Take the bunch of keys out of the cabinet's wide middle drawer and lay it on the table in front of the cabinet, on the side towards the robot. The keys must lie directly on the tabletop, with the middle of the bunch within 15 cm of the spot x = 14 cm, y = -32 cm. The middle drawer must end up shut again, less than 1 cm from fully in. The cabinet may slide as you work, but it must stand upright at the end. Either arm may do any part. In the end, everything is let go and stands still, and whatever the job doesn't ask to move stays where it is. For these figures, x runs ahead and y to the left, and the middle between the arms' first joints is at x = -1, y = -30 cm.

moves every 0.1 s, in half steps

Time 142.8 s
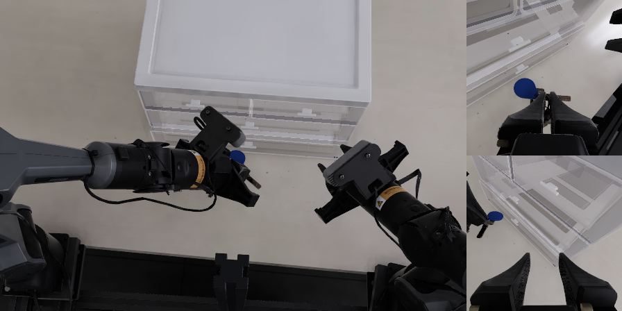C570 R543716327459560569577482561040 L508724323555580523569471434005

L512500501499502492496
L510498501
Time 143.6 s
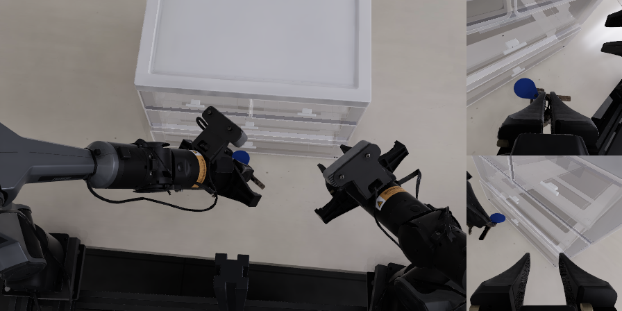C570 R543716326459560569577482561040 L509724323558579522568469434005

hold
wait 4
L507518491506514503496
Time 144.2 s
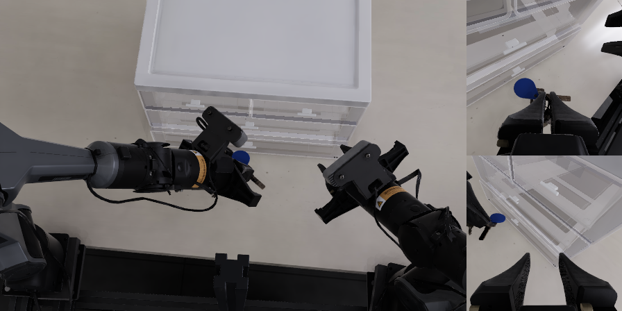C570 R543716326459560569577482561040 L510724323558579522568469433005

L514536481513526505496
L516550478521536508496
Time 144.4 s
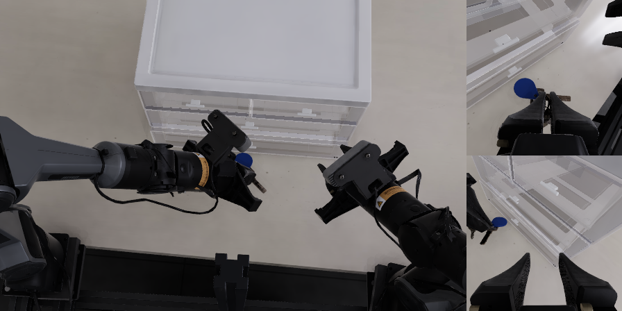C570 R543716326459560569577482561040 L510727322558579521565471429005

L514554479525538508496
L509538485517526506496
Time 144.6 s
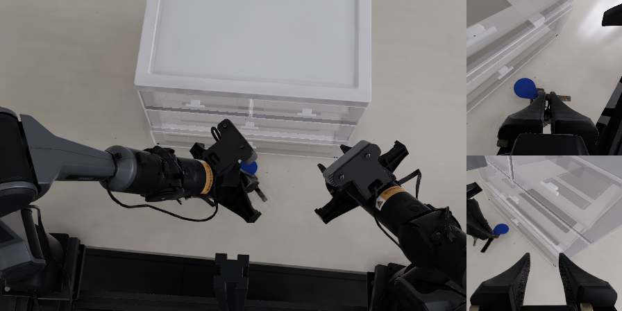C570 R543716326459560569577482561040 L512732320558579519555479420005

L505532491517520506496
L503530494517518506496
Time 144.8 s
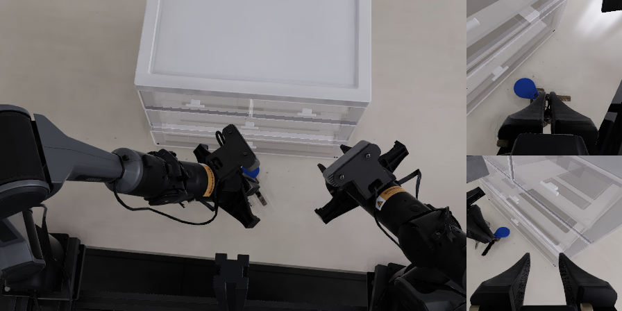C570 R543716326459560569577482561040 L512735320558579519551483416005

L502530496519520506496
L500522496514514503496
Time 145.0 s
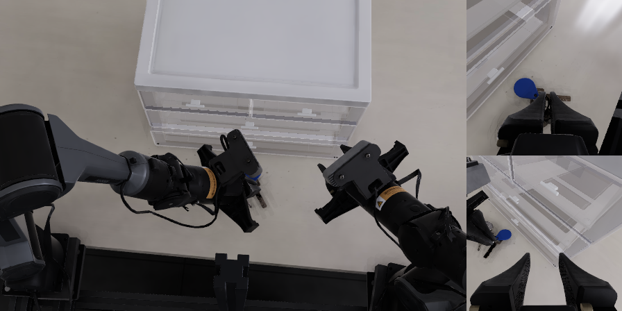C570 R543716326459560569577482561040 L513737320558579520547488412005

L496520498512512503496
L496518498511510505496
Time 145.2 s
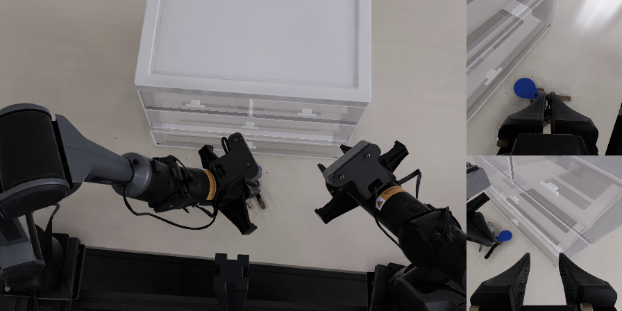C570 R543716326459560569577482561040 L513738320558579520544491411005

L496518498513510505496
L494518499513510507496
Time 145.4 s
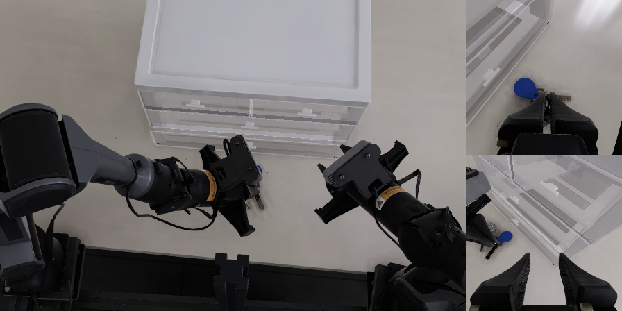C570 R543716326459560569577482561040 L512740320557579521542493410005

L494518501513508505496
L494518501511508505496
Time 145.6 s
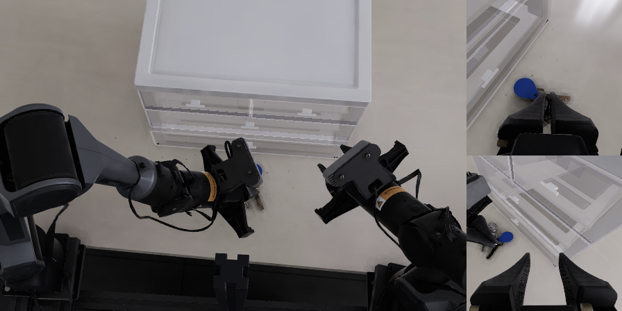C570 R543716326459560569577482561040 L512741320557579522539498408005

L494512499506504503496
L496506496
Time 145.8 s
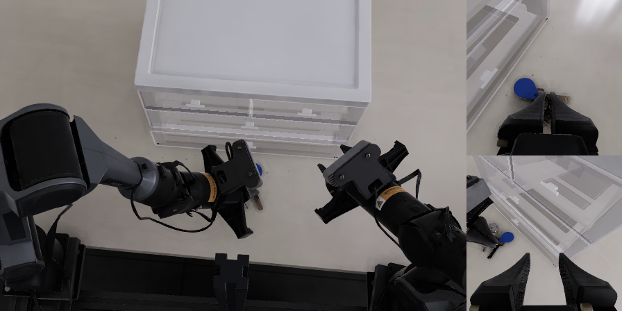C570 R543716326459560569577482561040 L512742321557579523538500407005

L496504496
L496504496
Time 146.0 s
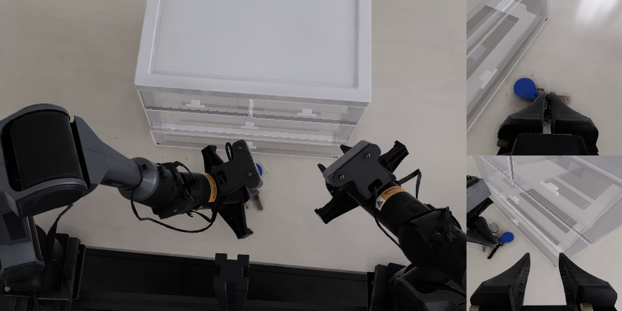C570 R543716326459560569577482561040 L512742321557579523538500407005

L496504496
L496504496
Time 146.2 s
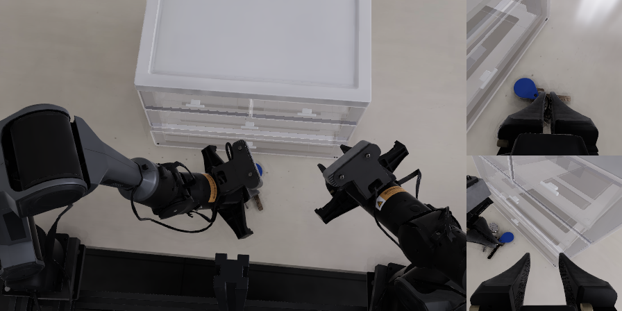C570 R543716326459560569577482561040 L512742321557579523538500407005

L496504496
L496504496
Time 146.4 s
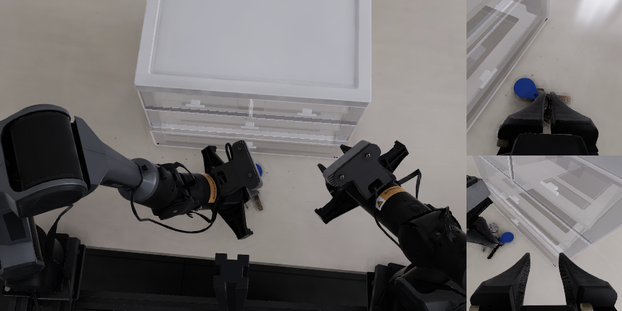C570 R543716326459560569577482561040 L512742320557579523538500407005

L496504496
L496504498
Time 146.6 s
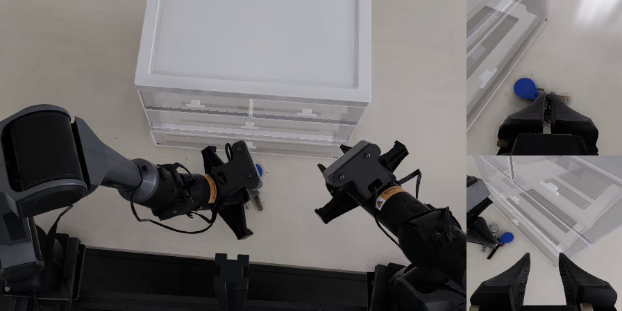C570 R543716326459560569577482561040 L512742320557579524538500408005

L496502498
L496502498
L496502498
L496502498
L498502498
L498502498
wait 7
L498500498500500502514
L498496498500500502514
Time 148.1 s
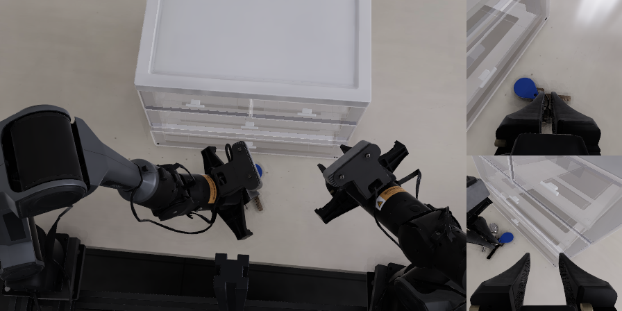C570 R543716326459560569577482561040 L512742320556580523538500407012

L498496500500500500510
L504492504
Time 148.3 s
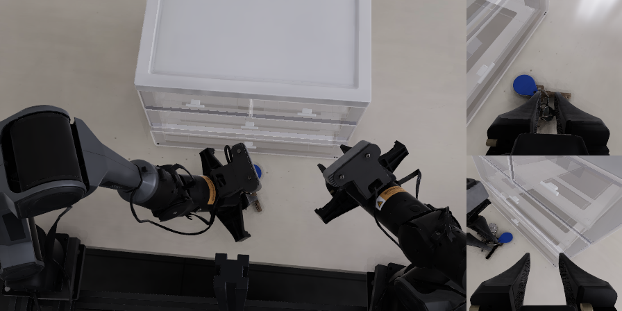C570 R543716326459560569577482561040 L511743319555580523537501407017

L502454502499500494500
L498420500499502492500
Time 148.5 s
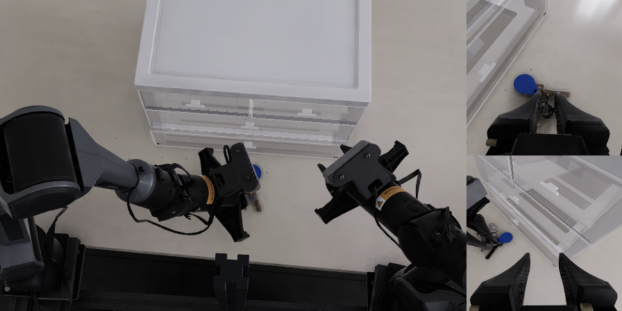C570 R543716326459560569577482561040 L510740319555581522537500407017

L493394495499502492540
L489386493499504490540
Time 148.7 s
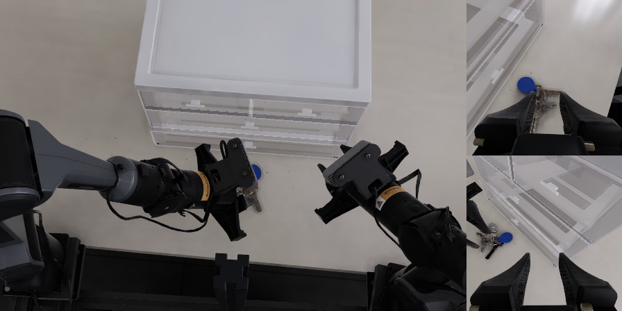C570 R543716326459560569577482561040 L509732317556580520536498407042

L494420499499502492533
L501454506501500494513
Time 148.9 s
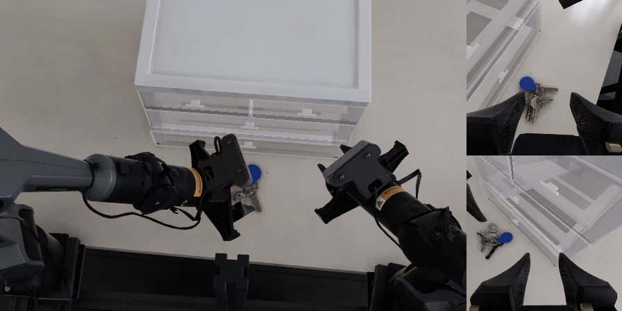C570 R543716326459560569577482561040 L507727316556581518534497406063

L509476511503498494500
L513478515503498492500
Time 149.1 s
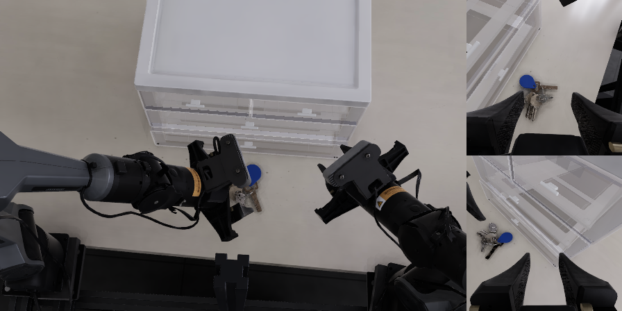C570 R543716326459560569577482561040 L507727316556581518534497406065

L515478515503496490500
L517478514503496490500
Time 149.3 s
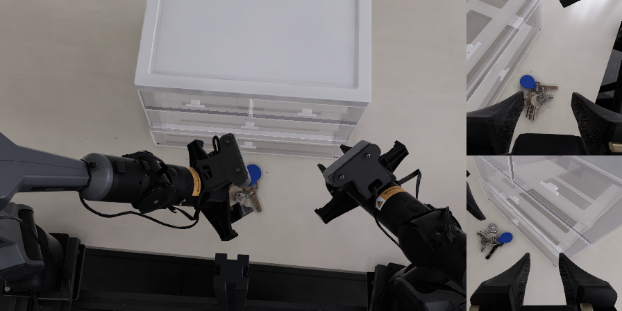C570 R543716326459560569577482561040 L507726316556581518534497406065

L515480513503498492500
L513484511503498494500
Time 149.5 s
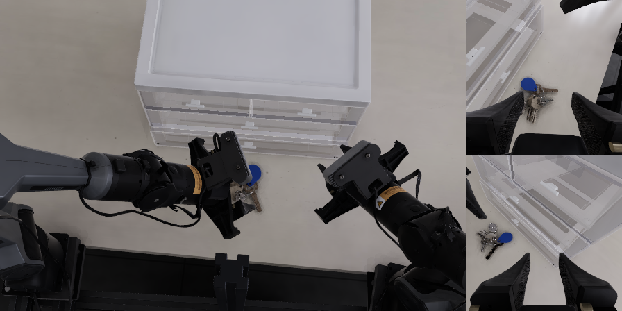C570 R543716326459560569577482561040 L508725317557580519535497406065

L509490507504500496500
L506494503
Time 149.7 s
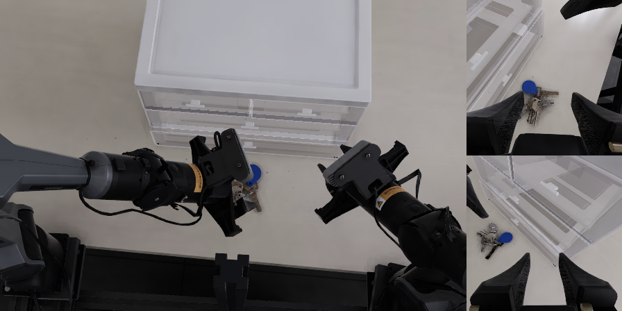C570 R543716326459560569577482561040 L508724317558579519536497407065

L502498502
hold
